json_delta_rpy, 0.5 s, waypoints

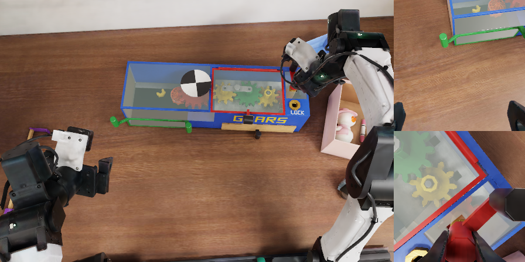R 445 -247 147, 26 26 -93, 70 -71 0, 20. L 247 250 215, 67 -18 -72, -25 -97 1, 85. Camera 28 23 885, 37 -1 -93, -5 -100 -1

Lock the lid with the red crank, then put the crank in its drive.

{"right": {"position": {"x": -0.9, "y": 0.2, "z": -8.0}, "rotation": {"roll": 0.0, "pitch": 0.4, "yaw": 0.1}, "grip": 0.08}, "left": {"position": {"x": 0.2, "y": 0.4, "z": 0.4}, "rotation": {"roll": 0.0, "pitch": 0.0, "yaw": 0.1}}}
